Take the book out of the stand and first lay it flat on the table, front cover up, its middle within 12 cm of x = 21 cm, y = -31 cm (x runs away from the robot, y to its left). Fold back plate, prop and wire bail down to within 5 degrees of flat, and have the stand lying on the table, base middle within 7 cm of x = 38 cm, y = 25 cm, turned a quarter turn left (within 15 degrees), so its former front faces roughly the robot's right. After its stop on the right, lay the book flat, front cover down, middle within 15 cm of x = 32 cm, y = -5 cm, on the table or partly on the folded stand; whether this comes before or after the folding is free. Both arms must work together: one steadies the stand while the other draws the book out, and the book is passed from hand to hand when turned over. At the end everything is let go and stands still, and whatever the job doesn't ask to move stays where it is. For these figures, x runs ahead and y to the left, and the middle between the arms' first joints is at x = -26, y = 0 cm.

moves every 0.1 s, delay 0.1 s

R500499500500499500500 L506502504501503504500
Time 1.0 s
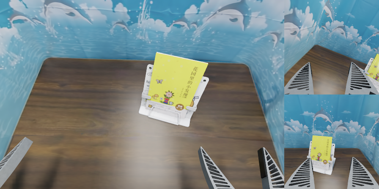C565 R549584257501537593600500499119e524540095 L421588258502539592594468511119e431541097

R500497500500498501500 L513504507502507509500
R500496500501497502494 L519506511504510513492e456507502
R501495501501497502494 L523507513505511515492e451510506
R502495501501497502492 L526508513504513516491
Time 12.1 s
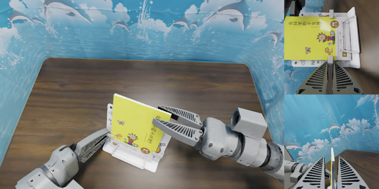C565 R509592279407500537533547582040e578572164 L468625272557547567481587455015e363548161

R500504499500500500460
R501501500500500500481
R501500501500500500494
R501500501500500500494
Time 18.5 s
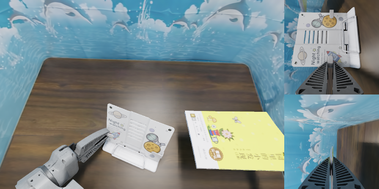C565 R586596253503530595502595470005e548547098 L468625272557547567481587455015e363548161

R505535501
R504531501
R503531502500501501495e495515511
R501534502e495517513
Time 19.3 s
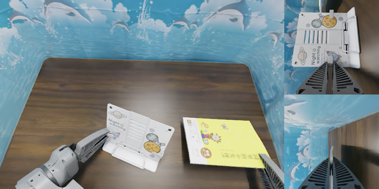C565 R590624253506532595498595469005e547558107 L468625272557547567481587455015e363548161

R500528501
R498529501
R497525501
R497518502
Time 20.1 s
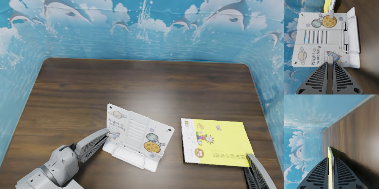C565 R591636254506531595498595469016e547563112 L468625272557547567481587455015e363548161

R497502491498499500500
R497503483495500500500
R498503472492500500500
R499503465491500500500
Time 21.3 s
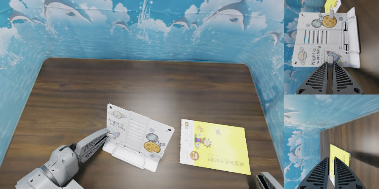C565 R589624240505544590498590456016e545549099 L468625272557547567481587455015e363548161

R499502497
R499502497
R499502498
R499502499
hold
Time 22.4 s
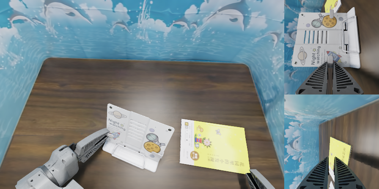C565 R580625242494546588504589454016e550548099 L468625272557547567481587455015e363548161

R476496514500490499494 L499499498503500499490
R469497515499487499494 L499498497507500497490
R475497513499490500500 L500499496506500498490
R475497513499490500500 L500499494507500497490
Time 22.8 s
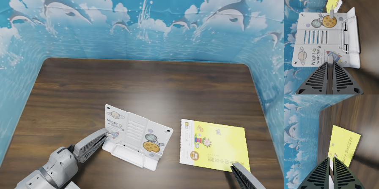C565 R570624247481548585512587453010e558550103 L467625272558542570484590459015e364548160

R468498515499487499500 L499498493511500496490
R474497513499490499500 L499500493508500497490
R475497513499490500500 L499501494508500498490
R468497514499487500500 L499501493510500497490
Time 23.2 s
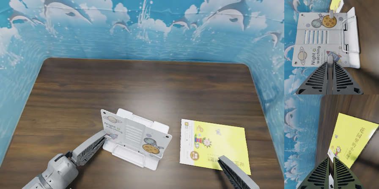C565 R560624251469551581520586453010e565552107 L467623270560530574488595471015e365550157

R475498512500490499500 L499502494507500498490
R475497513500490499500 L499503495505500499490
R469498514498487500500 L500502495506501498490
R476497513499490500500 L500503496504501499490
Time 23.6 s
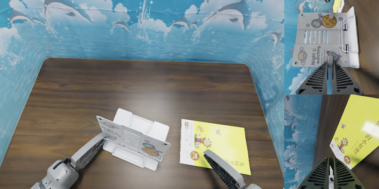C565 R549624256457552574527585455010e572555115 L466623268561519577492598482015e367552155

R477497514500490499495 L500503498
R470499515499488499495 L501502499
R477497514500490499500 L501502499
R477496514500490499496 L501502499
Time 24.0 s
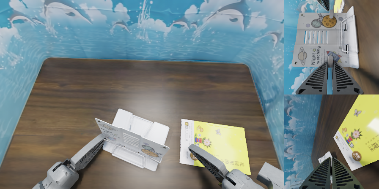C565 R537623261446554565535584459001e580558127 L466623268561517577493598484015e368553155

R470499514500488500500 L501502499
R478497514501491499500
R479497516501491499500
R471500515500489500500
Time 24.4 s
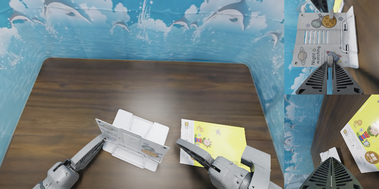C565 R528624264439555557540584463000e585560137 L466623268561517577493598484015e368553155

R480497515501492500500e503509531
R480496517502492499500
R471500516501489500500
R480497516502492500500
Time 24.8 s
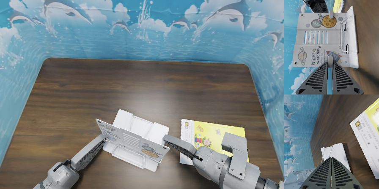C565 R516626267431555547545583468000e586564149 L466623268561517577493598484015e368553155

R481495519502492500500
R471501516501489500500
R481496518502492499500
R491508517502496499500
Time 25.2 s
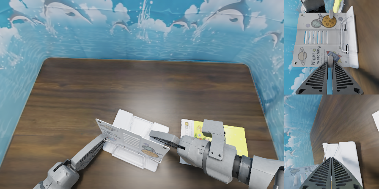C565 R506627272425555537549584474000e585567163 L466623268561517577493598484015e368553155

R491526509501497500500
R494516507
R498511506
R500517503
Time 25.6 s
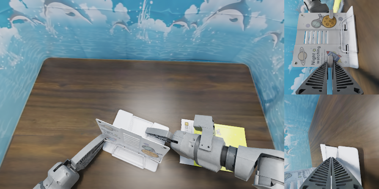C565 R504634275424555535550584477000e581570170 L466624268561517577493598484015e368553155

R499518501
R500513503
R501499502 L500498501
R503488501 L500498501
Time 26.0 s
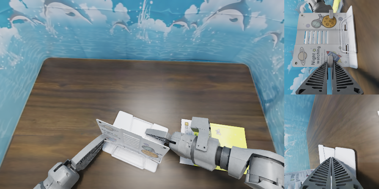C565 R503640275424555535550584477000e580571171 L466624267561518577492598483015e368553155

R503488502 L500498501
R503491500500501499500 L500498501
R503490500 L500498501
R503491500 L500498501
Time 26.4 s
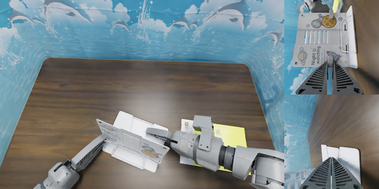C565 R504635275424555535550584477000e581570170 L466624267561518577492598483015e368553155

R503493500
R503493501500501500500
R503494501
R503494501
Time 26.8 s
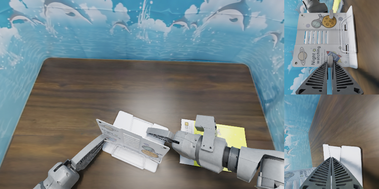C565 R505632274424555535550584477000e582569169 L466624267561518577492598483015e368553155

R503494502500501500500
R502495502e499501496
R502498502
hold
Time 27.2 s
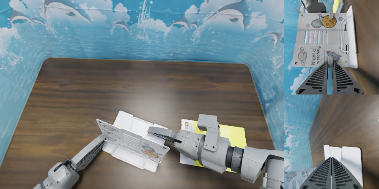C565 R506630275425555536550583476000e583569168 L466624267561518577492598484015e368553155

hold
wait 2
R506497498500503500500
R512495496500505500500
R519497490500507500500
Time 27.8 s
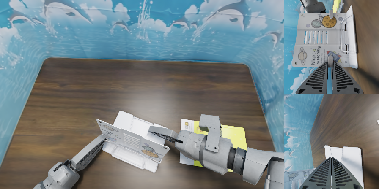C565 R508628274426555539549584475000e583568164 L466624267561518577492598484015e368553155

R524498488500509500500
R524500485499509500500
R524501484498509500500
R525502485499510500500
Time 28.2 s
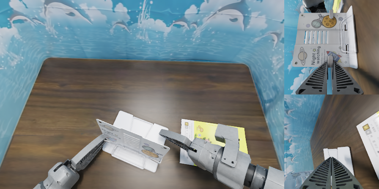C565 R517627271431555548546584470000e585566153 L466624267561518577492598484015e368553155

R525503485499510501500
R525506485499510501500 L500499503497497501490
R526506486499511500500 L500498506493494502490
R525505489499512500500 L498498509490490502490
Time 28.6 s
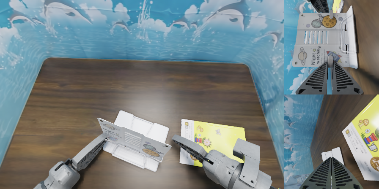C565 R528627267438554557541584464000e584563140 L467623268560520578491598481015e368554154

R524505491499513500500 L497499510487489503490
R522505495500513500500 L497499511486488502490
R520506497500513500500 L496500511486488502490
R519504499500513501500 L496502511486488502490
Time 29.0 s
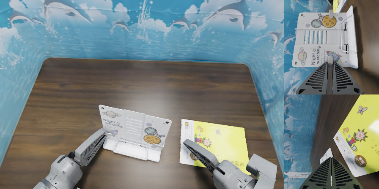C565 R538628264451555568533584456000e577561127 L466623273545539580492591460015e372557151

R518503501500514501500 L496501513487489502490
R518504502500514500500 L495501515487488501490
R518504501500514500500 L495501516487488500490
R516504500500513500500 L495502516487488499490
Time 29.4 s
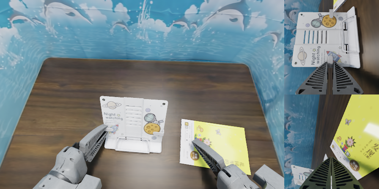C565 R545629265463554576524584452000e569561120 L466624276533554577496583444015e379565153

R516504500500513500500 L495503516487488499490
R517504501500513500500 L496504515487488498490
R517504501500514501500 L496504516487488498490
R517503501500514501500 L496506514487488497490
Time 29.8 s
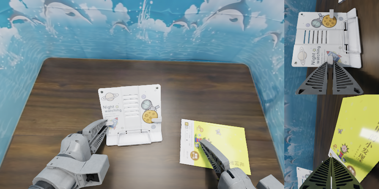C565 R552631265478554581515584448000e560562115 L465626281522568570507570429015e391575162

R517503501500513500500 L497506514488489497490
R517503502500513500500 L498505509491496493508
R517504502500514501500e469505498 L500504504495503489500
R514508502501511501500e472506501 L499505499496507488500
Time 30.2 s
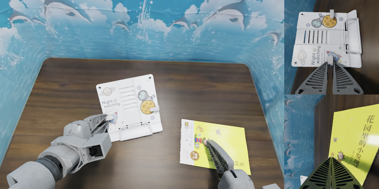C565 R559633265493554584505584446000e550563113 L464628286522576561519558421015e398578172

R509510503501508500500 L500507496496507490500e474487492
R506510503501506500500 L500507495497505493500e480489496
R504508504501503500500 L498508496497504493500
R502508503 L498508496497504493500
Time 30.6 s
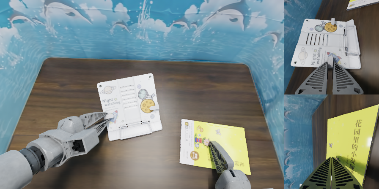C565 R563637265502554584499584446000e542565113 L465628287537574557521553418015e389574170

R500507503 L499509495497504494500
R499505502 L501508494496503494500
R499502502 L500507494497502497500
R498503502 L500507495497503496500e492495499
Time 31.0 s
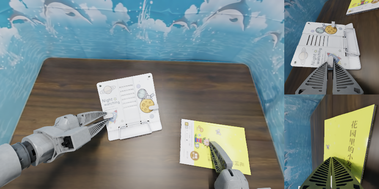C565 R564640265502554584499584446000e542565114 L464629287546571553522549416015e386572168

R498504503 L501508495497503493500e491494498
R498505503 L498508497497503492500
R498503503 L499507496497503494500
R498502501 L499507496498502498500
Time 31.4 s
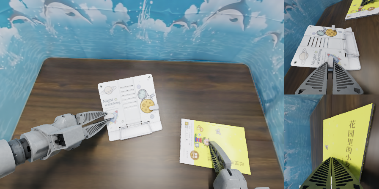C565 R563641265503553585499585447000e541566115 L465629287554568550523544414016e384571167

R498502501 L500505496
R498502501 L499504496
R498502501 L499504496
R498502501 L500504496
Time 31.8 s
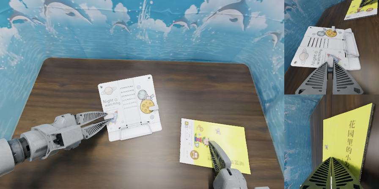C565 R564641266503553585499585447000e541566115 L465630287555567549523544413015e384571167

R498502500 L500504496
R498502500 L499504497
R498502500 L499503497
R498502500 L500503497
R498502500 L500503497
R498504498 L500502497499500500490
R498506495 L499502498
R498506490 L492496502497496499490
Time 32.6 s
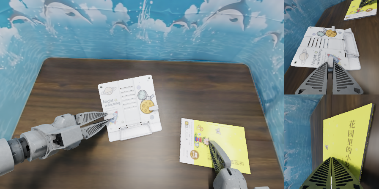C565 R564641266503552585499585448000e541565114 L465630287556567549523544413015e384571168

R498506485 L485490507494491498490
R498506481 L477492515493486497490
R499507477 L473496520493483496490
R499507475 L471499521493482496490e502502513
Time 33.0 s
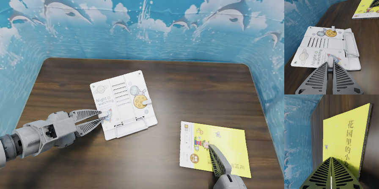C565 R563641261502552586499586448000e541563111 L458629289551571549536534413015e385572169

R500507475 L471500521493482496490e501501515
R500507475 L470501519493482495490
R500507475 L473501516494482494490
R501506474 L475501513495481495490
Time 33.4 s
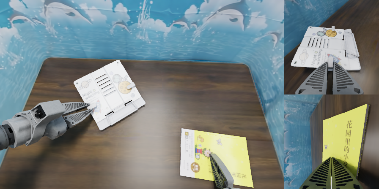C565 R562641254502551586499586449000e540558106 L446630297542573553558523422015e388573173

R501506474 L477501510495481495490
R500507474 L475501509497480496490
R500507475 L476500508498480497490
R500507475 L479500504498480497490
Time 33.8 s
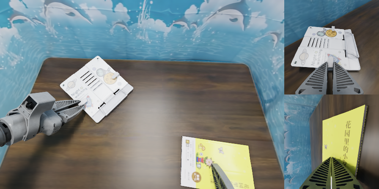C565 R562641245502551586499586449000e539553101 L437631300532575558578514439015e394576174

R500507474 L479500502499479497490
R500507474e492486490 L480499503500479497490
R501507474e492486491 L482500502499480497490
R500507474 L483501502499481497490
